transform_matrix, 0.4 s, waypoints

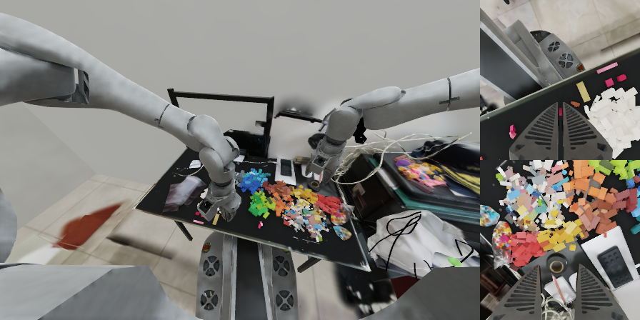R 311 -326 109, 15 -15 -98, 72 69 0, 70. L 149 82 49, -1 0 -100, 60 80 0, 6. Base. Camera -107 25 597, 75 1 -67, 0 -100 -1
right matrix: -0.678 0.721 0.145 0.311 0.705 0.693 -0.147 -0.326 -0.207 0.003 -0.978 0.109; gripper: 0.070
left matrix: -0.800 0.600 -0.005 0.149 0.600 0.800 0.005 0.082 0.007 0.001 -1.000 0.049; gripper: 0.006
base: 0.000 0.000 0.000

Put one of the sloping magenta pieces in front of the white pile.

right matrix: -0.678 0.720 0.145 0.311 0.705 0.694 -0.148 -0.326 -0.207 0.002 -0.978 0.109; gripper: 0.071
left matrix: -0.912 0.409 -0.008 0.157 0.409 0.912 0.003 0.139 0.009 0.000 -1.000 0.049; gripper: 0.001
